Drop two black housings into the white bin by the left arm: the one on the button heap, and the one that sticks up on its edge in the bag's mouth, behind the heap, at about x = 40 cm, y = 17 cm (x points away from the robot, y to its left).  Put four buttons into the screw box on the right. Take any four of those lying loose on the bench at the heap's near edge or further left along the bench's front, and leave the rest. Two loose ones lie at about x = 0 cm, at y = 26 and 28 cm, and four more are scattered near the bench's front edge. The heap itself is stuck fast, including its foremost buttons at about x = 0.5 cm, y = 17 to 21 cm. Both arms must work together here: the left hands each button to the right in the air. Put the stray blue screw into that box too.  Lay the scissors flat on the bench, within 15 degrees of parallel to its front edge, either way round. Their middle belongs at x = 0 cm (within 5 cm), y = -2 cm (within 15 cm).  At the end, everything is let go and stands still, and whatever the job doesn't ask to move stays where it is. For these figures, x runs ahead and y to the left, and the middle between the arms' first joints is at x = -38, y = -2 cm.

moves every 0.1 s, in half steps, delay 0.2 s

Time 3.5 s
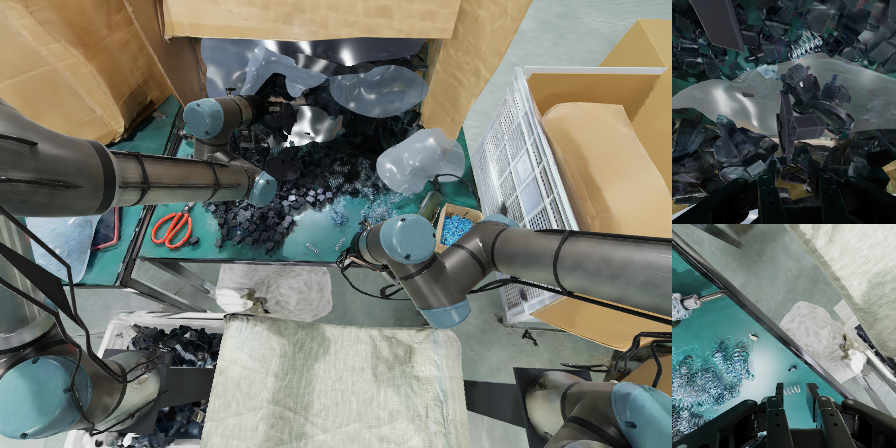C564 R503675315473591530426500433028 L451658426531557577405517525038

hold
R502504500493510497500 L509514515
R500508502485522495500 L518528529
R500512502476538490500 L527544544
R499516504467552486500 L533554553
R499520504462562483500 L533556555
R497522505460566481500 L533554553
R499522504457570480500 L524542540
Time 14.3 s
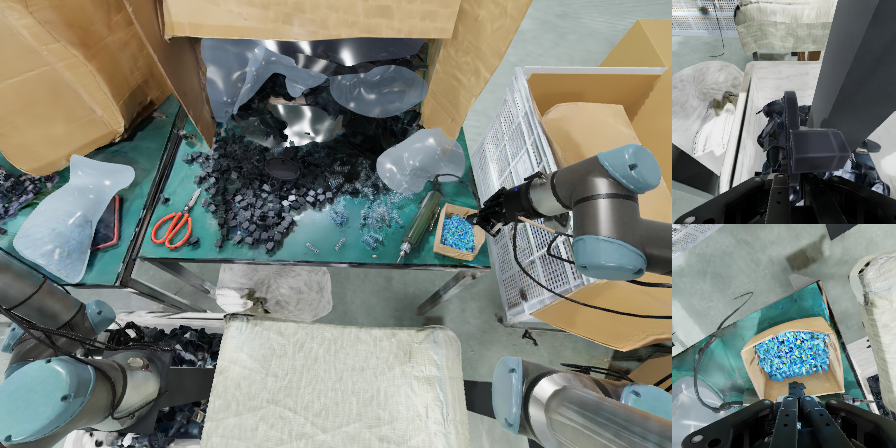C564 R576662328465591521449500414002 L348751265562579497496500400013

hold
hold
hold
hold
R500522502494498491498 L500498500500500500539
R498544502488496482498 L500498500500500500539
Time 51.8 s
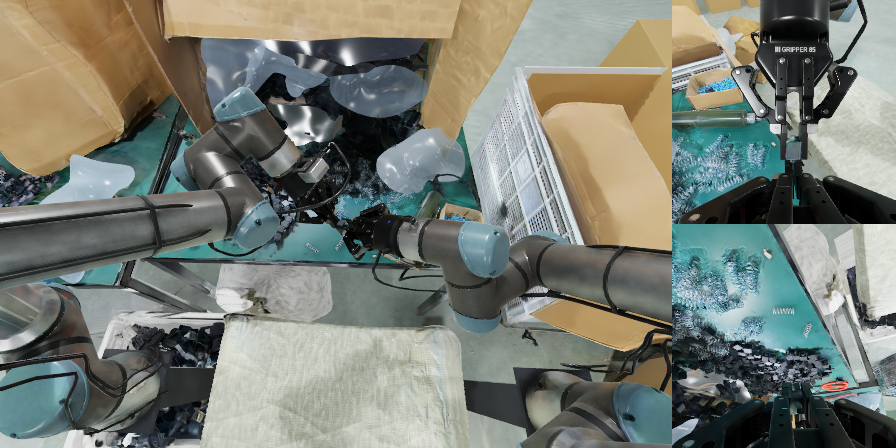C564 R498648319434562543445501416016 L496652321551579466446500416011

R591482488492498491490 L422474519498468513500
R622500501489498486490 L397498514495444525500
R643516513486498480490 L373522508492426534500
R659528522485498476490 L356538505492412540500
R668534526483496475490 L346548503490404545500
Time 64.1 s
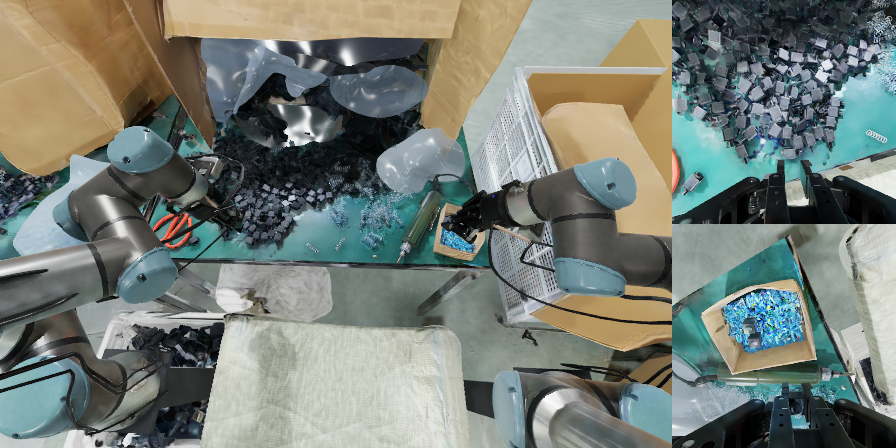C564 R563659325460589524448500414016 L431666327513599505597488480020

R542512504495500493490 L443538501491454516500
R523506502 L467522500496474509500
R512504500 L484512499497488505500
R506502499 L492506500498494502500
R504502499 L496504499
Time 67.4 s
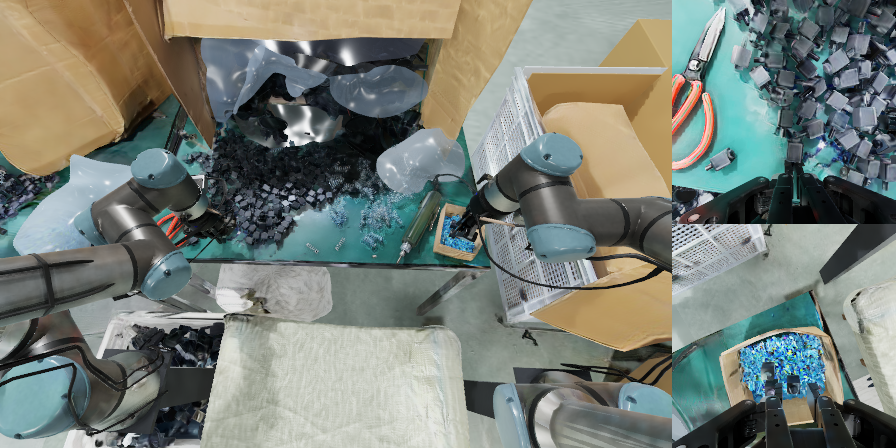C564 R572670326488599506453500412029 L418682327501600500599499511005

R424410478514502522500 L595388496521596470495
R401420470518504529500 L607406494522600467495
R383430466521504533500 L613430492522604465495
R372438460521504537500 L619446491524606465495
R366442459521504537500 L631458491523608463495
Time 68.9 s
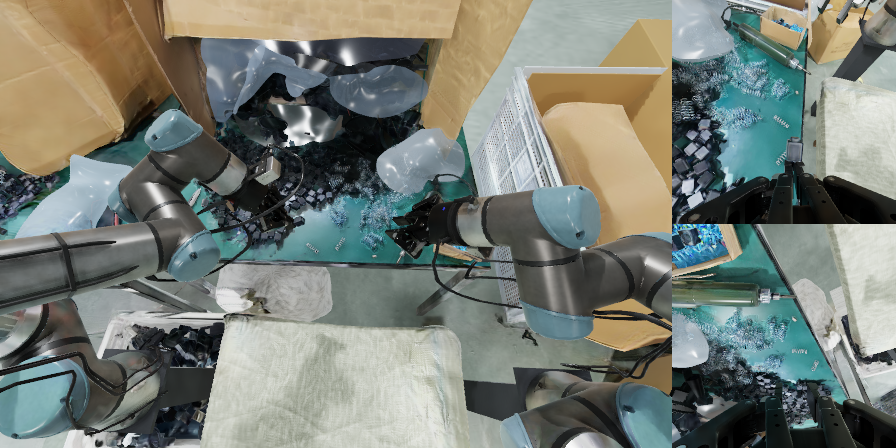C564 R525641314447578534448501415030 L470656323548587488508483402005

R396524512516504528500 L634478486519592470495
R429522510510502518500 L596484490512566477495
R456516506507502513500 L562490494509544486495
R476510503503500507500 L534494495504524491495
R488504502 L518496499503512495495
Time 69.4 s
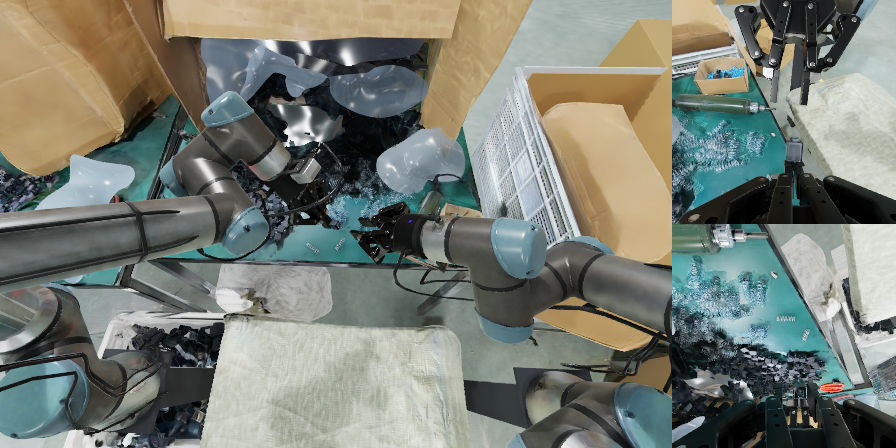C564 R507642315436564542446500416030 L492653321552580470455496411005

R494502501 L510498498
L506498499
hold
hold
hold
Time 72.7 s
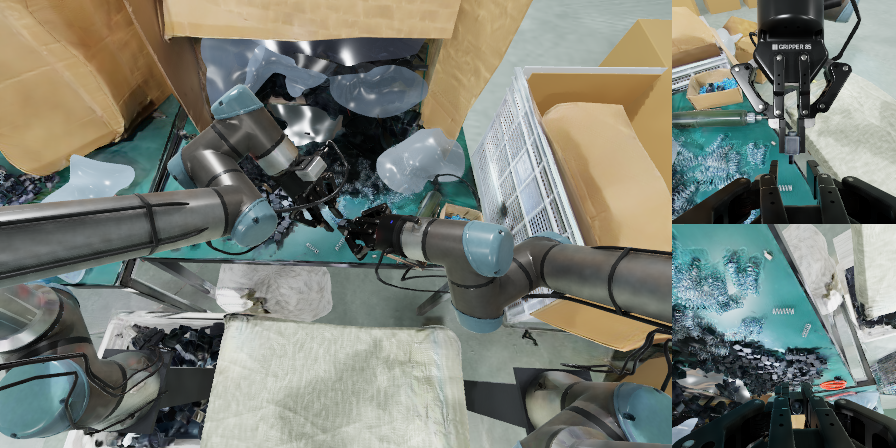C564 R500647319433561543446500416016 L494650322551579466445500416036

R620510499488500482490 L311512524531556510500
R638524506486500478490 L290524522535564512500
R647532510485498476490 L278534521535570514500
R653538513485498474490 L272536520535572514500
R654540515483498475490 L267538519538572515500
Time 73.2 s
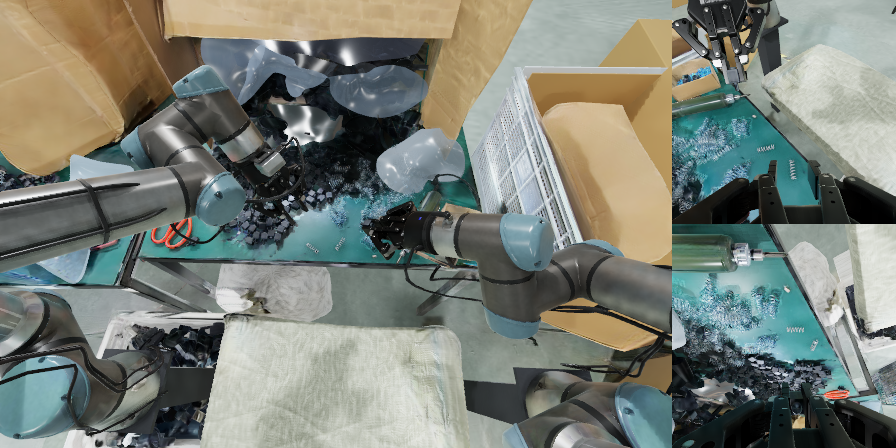C564 R512646318437566541446500416016 L474649325542584466431506428037

R656540515483498475490 L267538519538572515500
R656540515483498475490 L267538519538572515500
R657540512483498475490 L268540521538572515500
R657540512483498475490 L268540521538574515500
R658540514483498475490 L276540521540580515500
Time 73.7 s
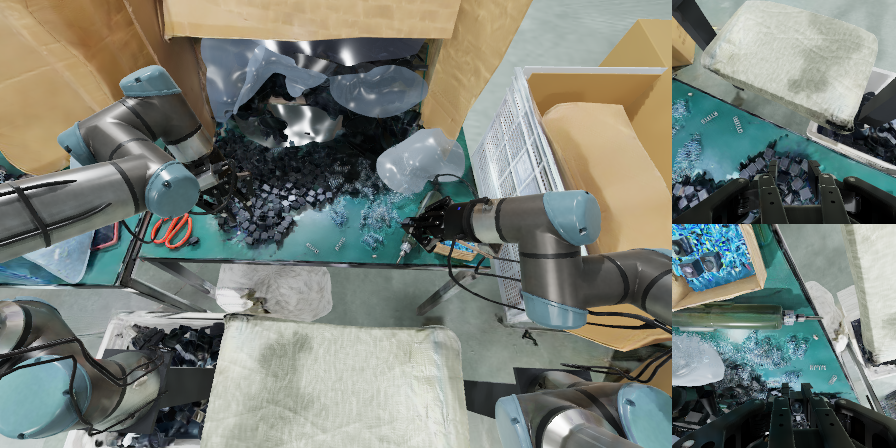C564 R538652321447577534447501415016 L437655329522594473407512464037

R658538516483498475490 L284542520544586516500
R654536515483498475490 L288554521540578515500
R649536514485498476490 L290566520535568514500
R631530511486498478490 L312576518529556513500
R614526508488498482490 L332580514527550511500
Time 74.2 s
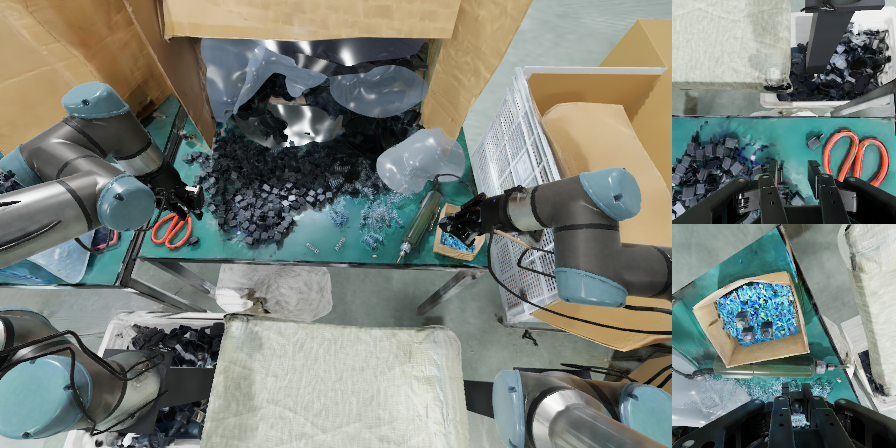C564 R561658324457586527448500415016 L404662333507599488400508506037

R580518505491498487490 L381562509518536509500
R551512502494498491490 L423544505511524506500
R529508501495498495490 L458526502507512503500
R514504499 L478514500502506502500
R508504498 L490508500
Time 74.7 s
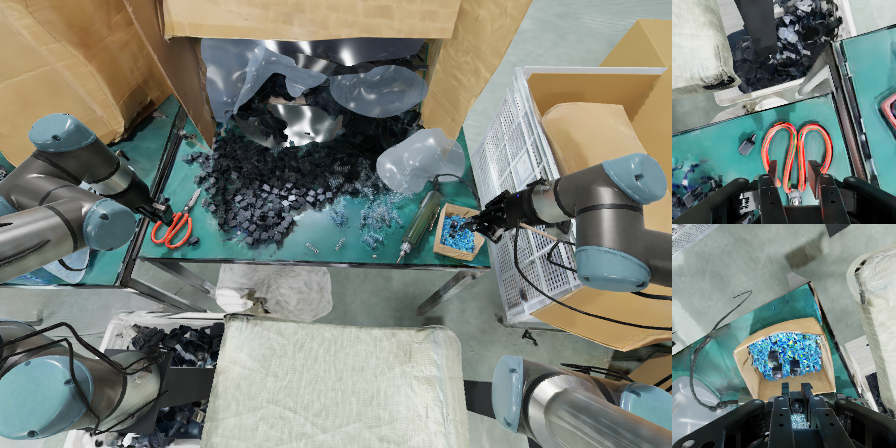C564 R576661325464591522448501414016 L382671335500600499405501530037

R504502497 L494504499
R504502497
hold
hold
hold
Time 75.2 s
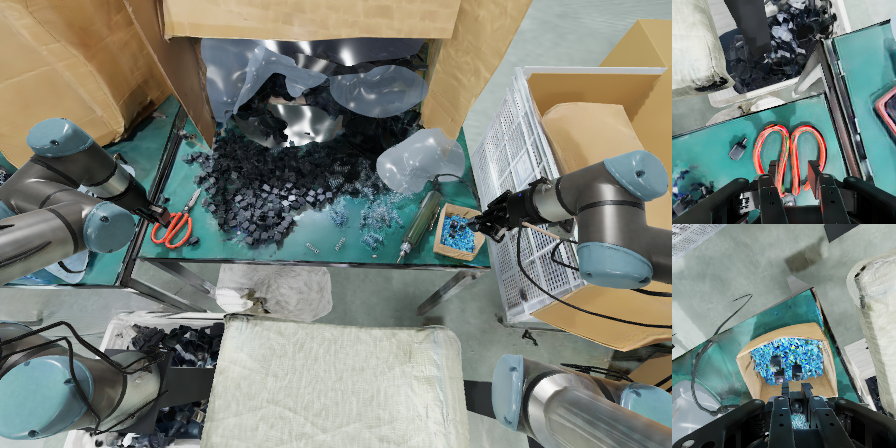C564 R577662325465591521449500414016 L379673335500600500405500532037

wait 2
R498510500497500494490 L504520501
R498520500494498489490 L505542505
R496532501490496482490 L505564507
R496542499487494474490 L505578505500498500500
R496550499484494470490 L503574504
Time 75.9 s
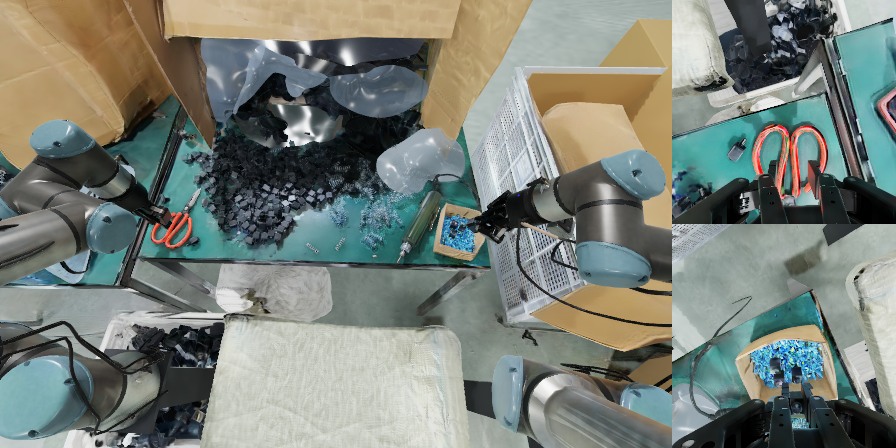C564 R578663325467592519449500414016 L380675335500600500405500532037

R496554499484494469490 L502566502
R496552499484494470490 L502550502
R496548501484494470490 L500534500
R496536501490496480490 L500522500
R498524500493496485490 L500512500
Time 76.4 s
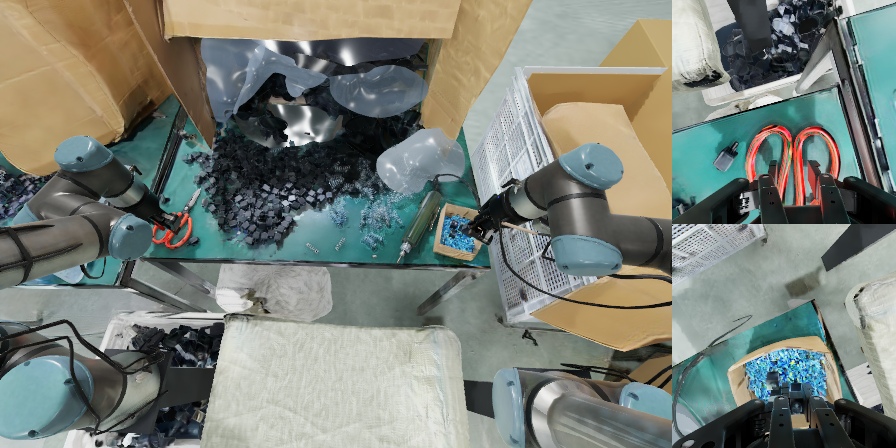C564 R577670325480597511452500413016 L380685336500600500405500531037

R498512500497498493490 L500506500
R498506500
hold
hold
hold
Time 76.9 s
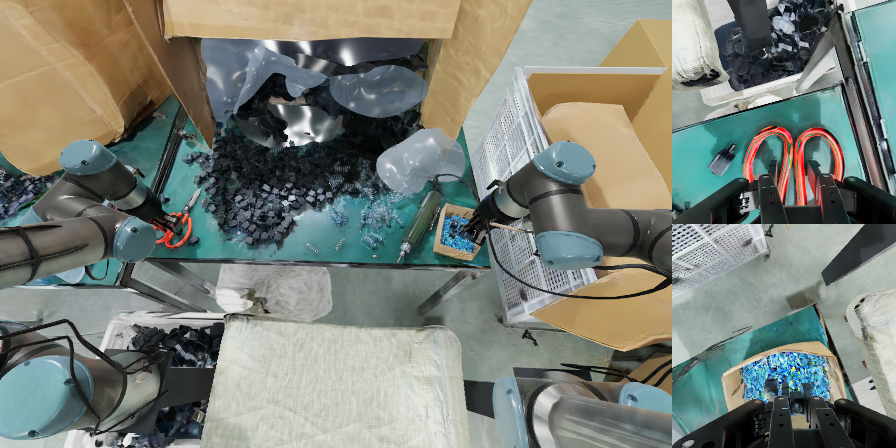C564 R577674325487599507453500412016 L380687336500600500405500531037

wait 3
R500500500500500500514 L500500500500500500463
R500500500500500500511 L500500500500500500463
R500500500500500500511 L500500500500500500463
R500500500500500500511
R500470500500500500506 L502474500500500500474
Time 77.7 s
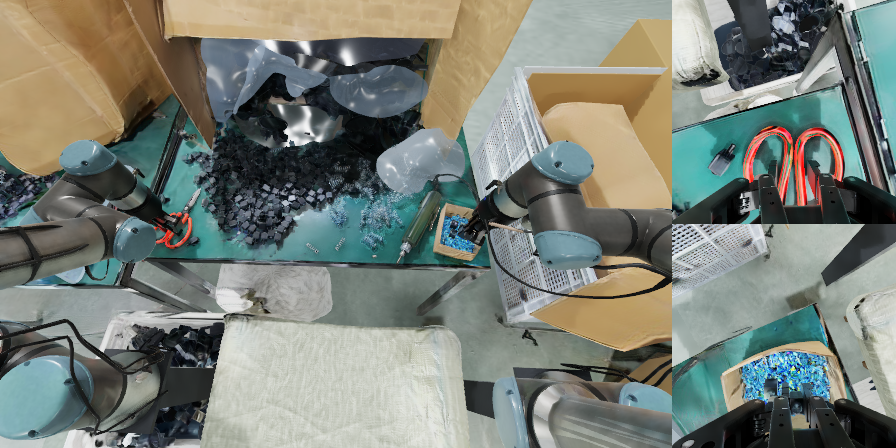C564 R577674325487599507453500412019 L380687336500600500405500531031

R500440500 L506448499500500500474
R500412500 L525414491500514500474
R500392500 L544388483502528500490
R500412500 L587384475502542500490
R500438498 L623388470502552500490
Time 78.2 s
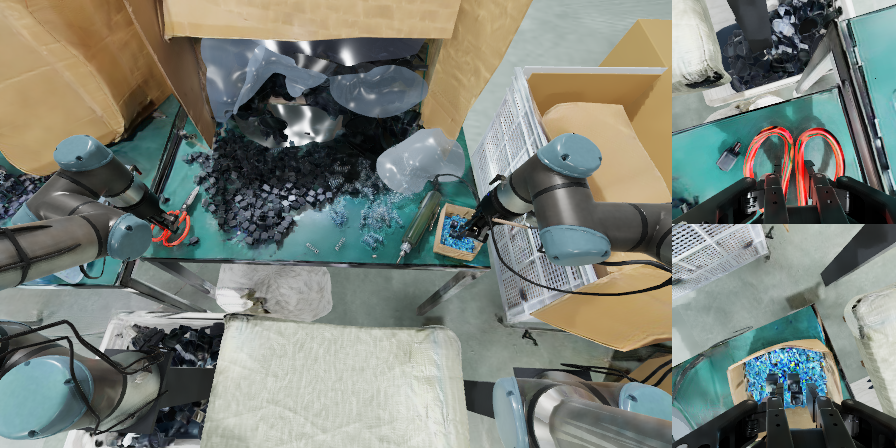C564 R577668325487599507453500412027 L381682335500600499405500532026

R500462498 L654412474500566500490
R500480498 L675436478500576500490
R500490498 L694460483500582500490
R500494500 L709476484500586500490
R500498500 L719486486500586500490
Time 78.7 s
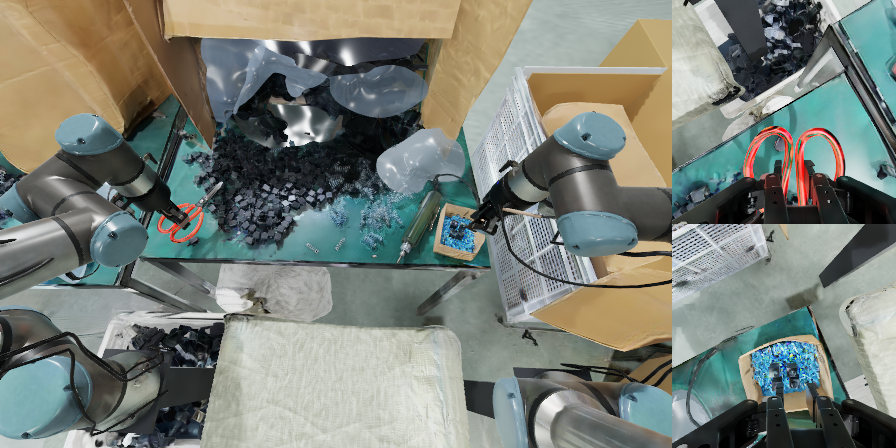C564 R577659325487599507453500412027 L399667332500600500418500558026

L726492487500584500490
L730494486500584500490
L732496488500584500490
L718502488500586500490
L704508489500590500490
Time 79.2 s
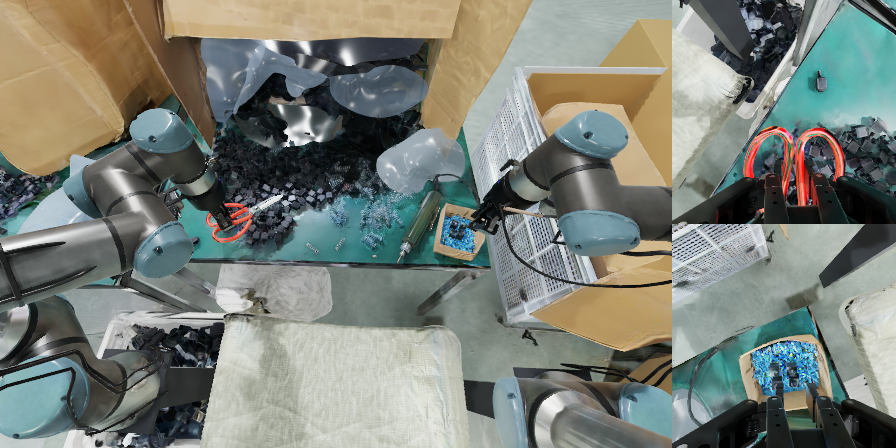C564 R577659325487599507453500412027 L432665330500600500451500587026

L699528488500584500490
L702546489500576498490
L684562491500566498490
L665572490500560498490
L619558491500544500490
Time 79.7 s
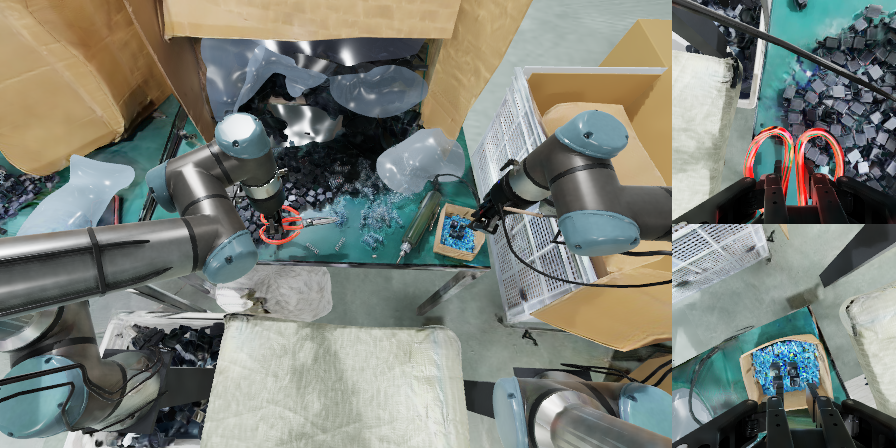C564 R577659325487599507453500412027 L460667329500600500489500599026

L576540493500528500490
L544522496500516500490
L522510500500508500490
L512504500
L506502501
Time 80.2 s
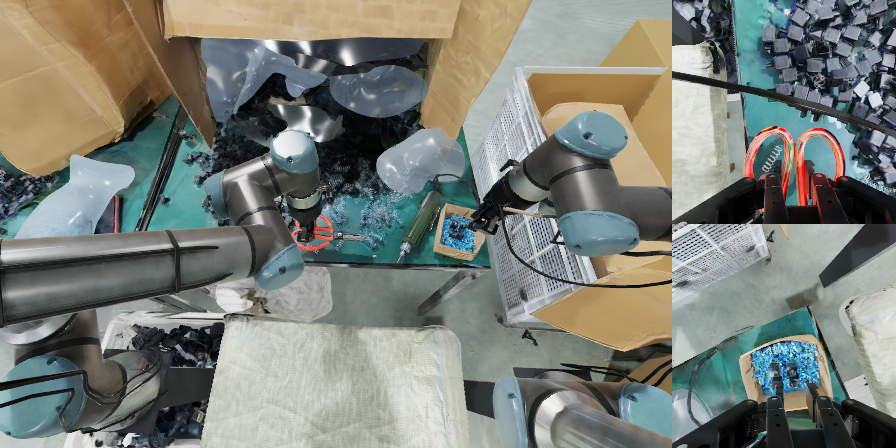C564 R577659325487599507453500412027 L479675328500600500514500599026

hold
hold
hold
hold
hold
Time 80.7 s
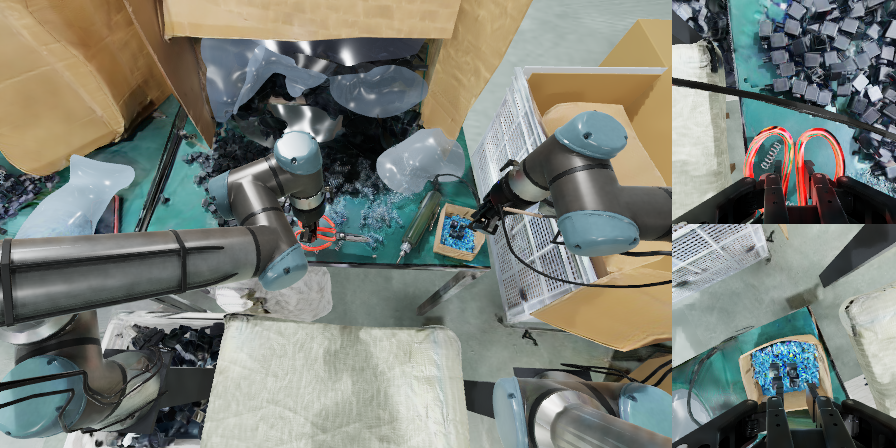C564 R577659325487599507453500412027 L481676328500600500516500599026

L498518498499494494490
L497538496500490490490
L495550497498490490490
L495556497498492492490
L495546497499496496490
L496536499
L498524498
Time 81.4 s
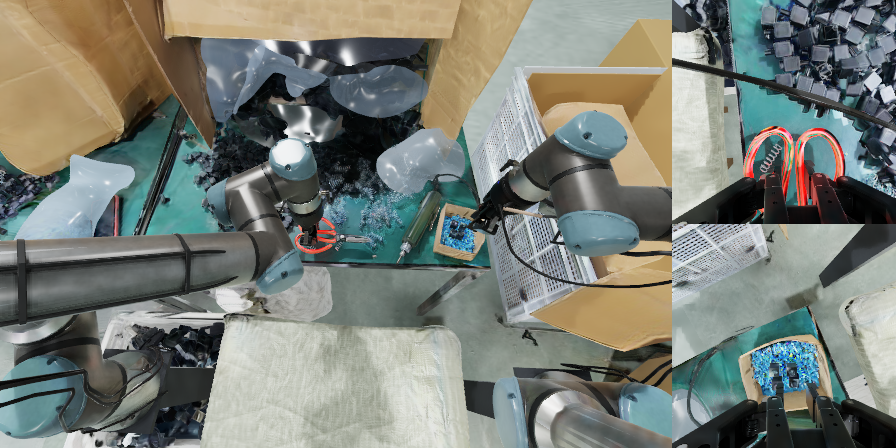C564 R577659325487599507453500412027 L481681328504600500512500599026

L498514498
L498508498
L498504498
hold
hold
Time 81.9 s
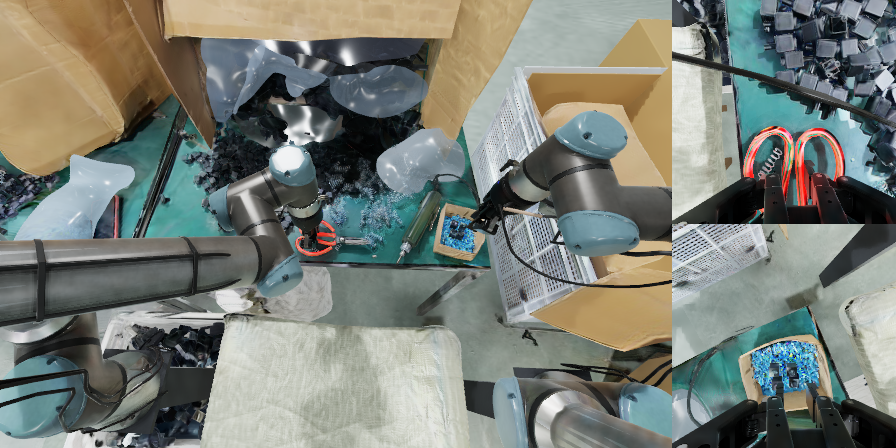C564 R577659325487599507453500412027 L480684327505600500512500599026

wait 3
L500500500500500500514
L500500500500500500510
L500500500500500500510
L500500500500500500510
L500476500
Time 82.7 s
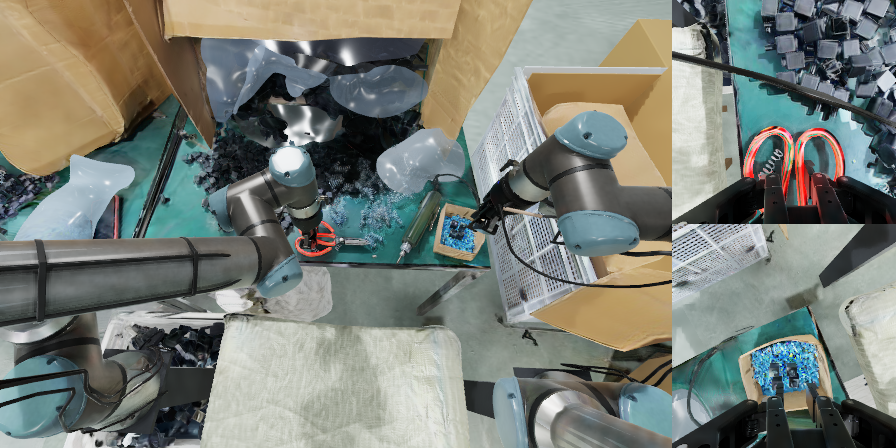C564 R577659325487599507453500412027 L480684327504600499512500599029

L500454500
L504428501
L509410502
L522388500
L535370499
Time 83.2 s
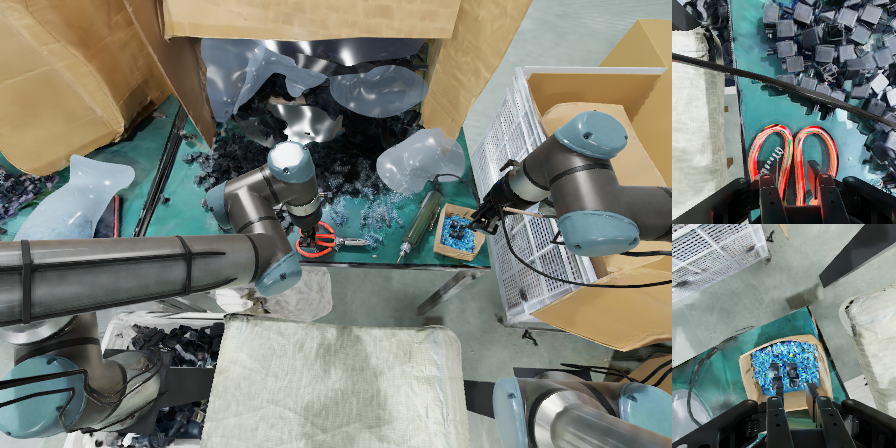C564 R577659325487599507453500412027 L480680327504600499512500599035

L549354499
L558342497
L558352497
L555364498
L538402499
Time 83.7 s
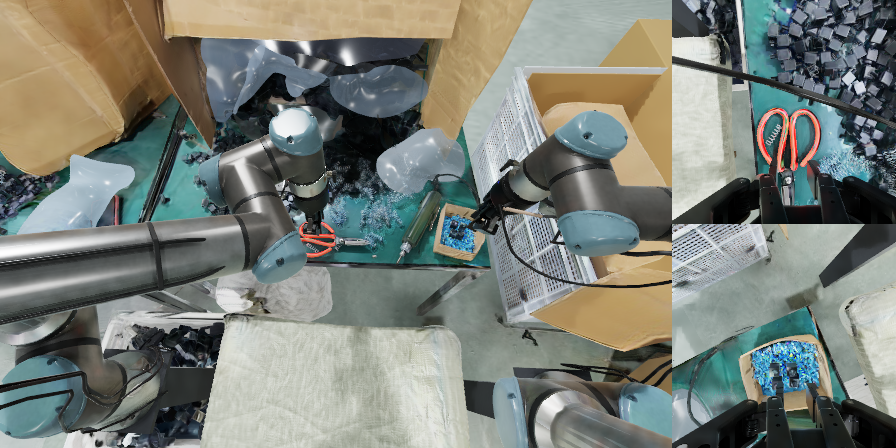C564 R577659325487599507453500412027 L486661327504600499512500599035

L524436499
L514462499
L508480498
L504490499
hold
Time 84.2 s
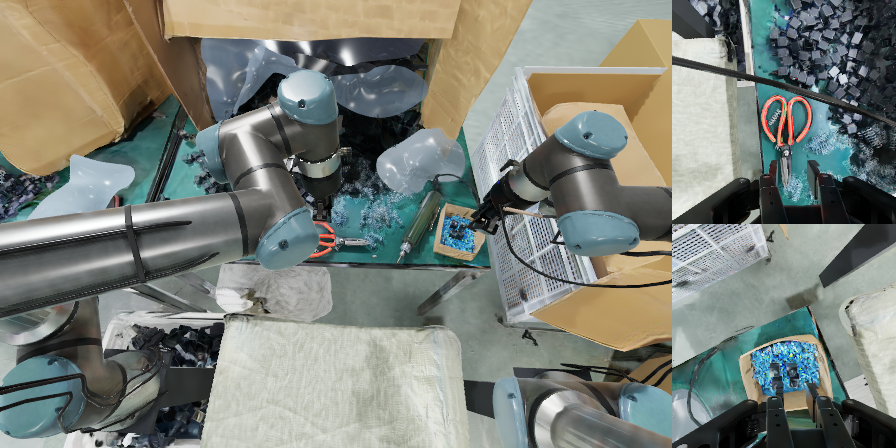C564 R577659325487599507453500412027 L491648327504600499512500599035

hold
L498506500
L498506500
L498506500
L498506500
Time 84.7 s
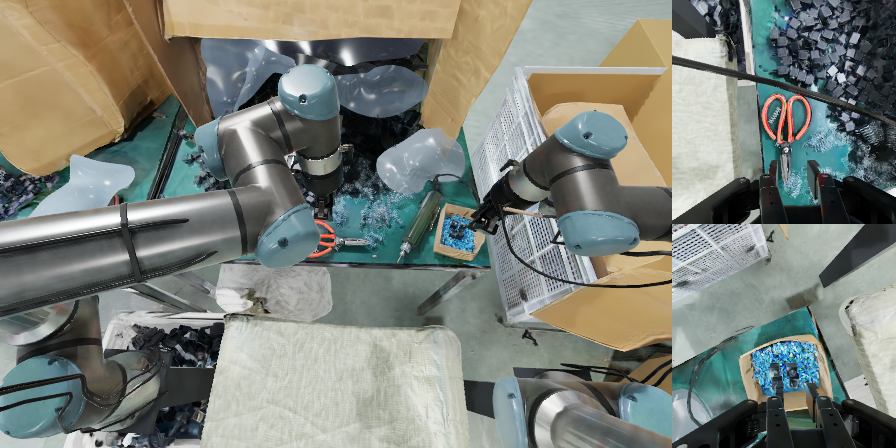C564 R577659325487599507453500412027 L492646327504600499512500599035

L498504500
hold
hold
hold
hold
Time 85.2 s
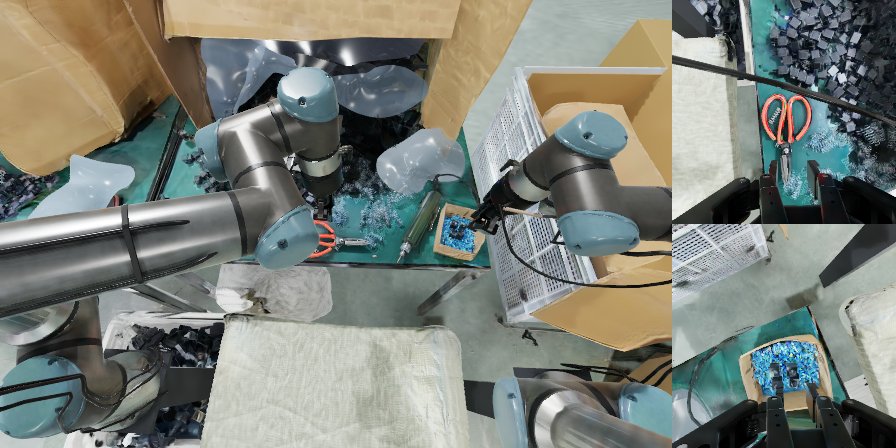C564 R577659325487599507453500412027 L491647327504600500512500599035

hold
hold
hold
hold
hold
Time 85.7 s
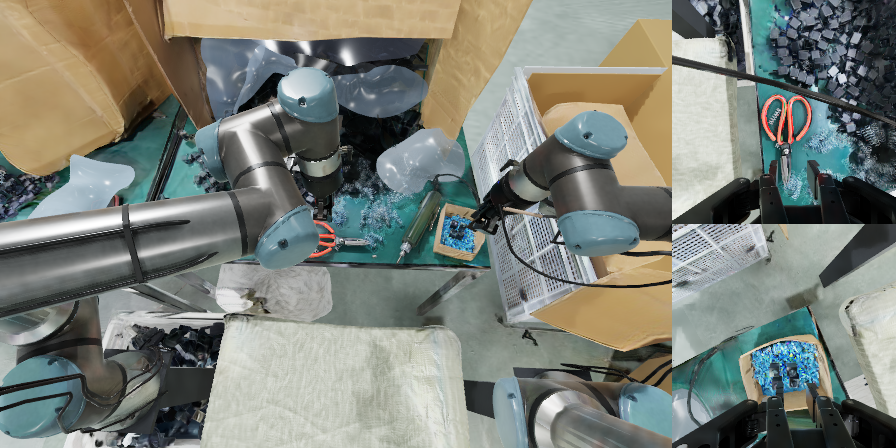C564 R577659325487599507453500412027 L491647327504600499512500599035

hold
hold
hold
hold
hold
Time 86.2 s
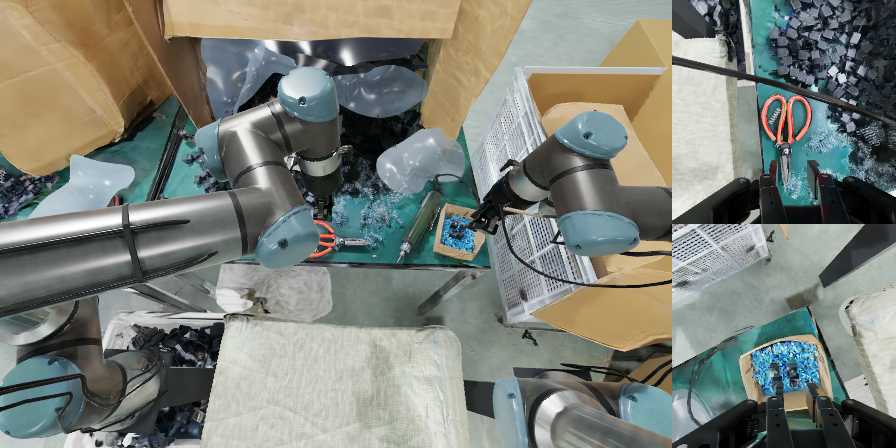C564 R577659325487599507453500412027 L491647327504600499512500599035

done
